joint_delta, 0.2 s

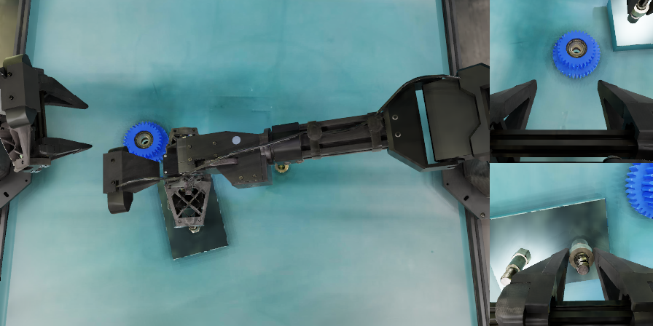R joints 5 41 -27 1 66 -1, -51 94 63, -2 16 -99, 100 9 -1, 24. L joints 9 -56 74 1 27 -2, 36 259 129, 12 -67 -73, -99 -17 -1, 63. Camera -173 11 805, 22 -3 -98, 1 -100 3

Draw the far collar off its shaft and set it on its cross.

R499488475500532499476 L500500500500500500501
